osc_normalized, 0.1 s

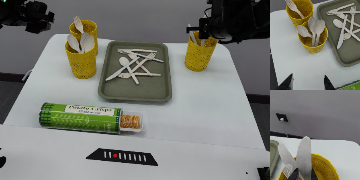R 455 -225 141, 82 12 -55, 15 -99 1, 15. L 263 209 246, 64 -23 -73, -34 -94 0, 35. Camera -166 -13 507, 68 0 -73, 4 -100 3

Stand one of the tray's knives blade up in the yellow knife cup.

[0.000, -0.001, -0.022, 0.000, 0.000, 0.000, 1.00, 0.000, 0.000, 0.000, 0.000, 0.000, 0.000, 0.18]
